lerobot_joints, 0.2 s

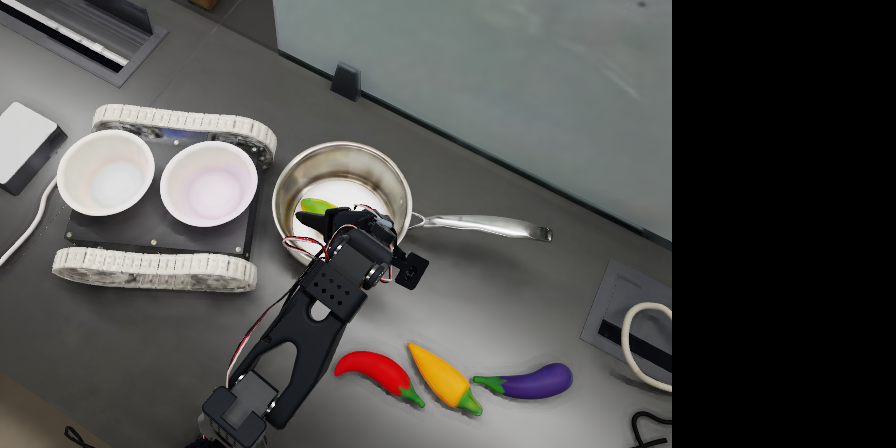R joints 8 15 -25 73 30 -22, 321 22 81, 48 31 -82, -48 88 5, 74. Camera 99 -63 667, 32 15 -93, 50 -87 3
{"j1.pos": 8.0, "j2.pos": 14.8, "j3.pos": -24.8, "j4.pos": 72.8, "j5.pos": 30.4, "j6.pos": -21.9, "grip.pos": 72}

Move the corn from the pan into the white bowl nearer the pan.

{"j1.pos": 5.8, "j2.pos": 26.7, "j3.pos": -35.8, "j4.pos": 74.0, "j5.pos": 43.1, "j6.pos": -20.2, "grip.pos": 72}
